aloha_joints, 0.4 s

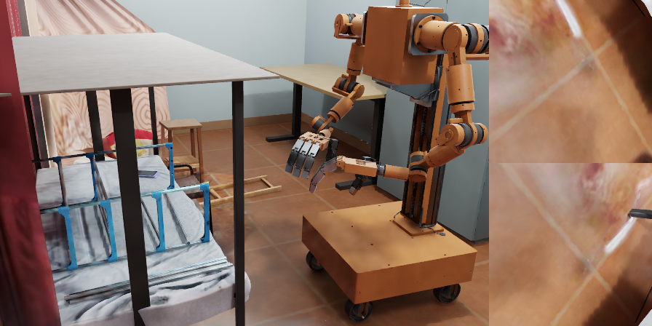R joints 94 -81 -114 -55 -31 -48 24, 346 -79 183, 0 0 -100, -100 6 0, 114, tips -129 -30 147, -226 -162 111, -204 -195 107, -175 -220 96. L joints -92 -67 -9 70 118 -64 45, 333 168 182, -1 0 -100, 96 29 -1, 121, tips -131 38 143, -217 178 106, -192 209 104, -162 233 93. Torso joints 599. Base. Camera 1245 1770 964, -27 -90 -34, -96 29 0
[-1.603, -1.175, -0.163, 1.217, 2.065, -1.116, 0.790, 1.00, -0.131, 0.038, 0.143, -0.217, 0.178, 0.106, -0.192, 0.209, 0.104, -0.162, 0.233, 0.093, 1.648, -1.414, -1.998, -0.969, -0.534, -0.836, 0.426, 1.00, -0.129, -0.030, 0.147, -0.226, -0.162, 0.111, -0.204, -0.195, 0.107, -0.175, -0.220, 0.096, 0.599, 0.000, 0.000, 0.000]

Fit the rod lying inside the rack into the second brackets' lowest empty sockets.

[-1.603, -1.175, -0.163, 1.217, 2.064, -1.116, 0.790, 1.00, -0.131, 0.038, 0.143, -0.216, 0.178, 0.107, -0.192, 0.209, 0.105, -0.161, 0.233, 0.093, 1.648, -1.414, -1.998, -0.969, -0.534, -0.836, 0.426, 1.00, -0.129, -0.030, 0.147, -0.226, -0.162, 0.111, -0.204, -0.195, 0.108, -0.175, -0.220, 0.096, 0.599, 0.016, -0.009, -0.004]
